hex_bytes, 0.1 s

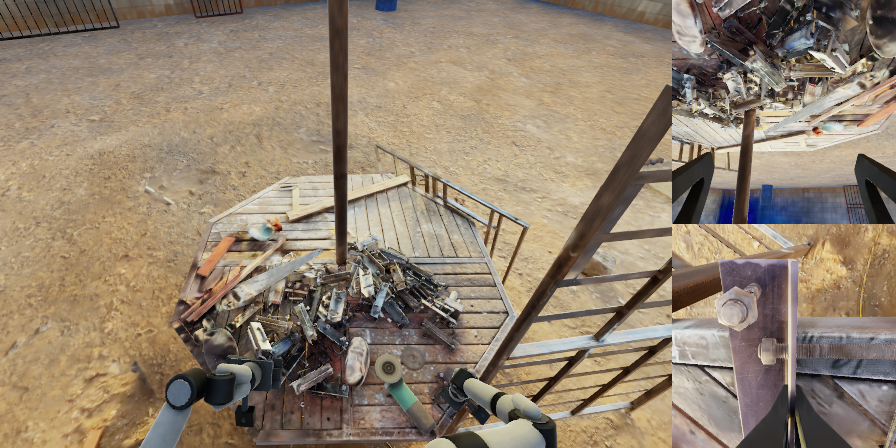R 451 1245 375, 21 97 14, -74 25 -63, 3. L -179 853 327, 7 83 55, -100 3 8, 89. Camera 1278, 1 71 71, 100 -2 0

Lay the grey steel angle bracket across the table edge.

800800800800800800FFF800800800800800800034
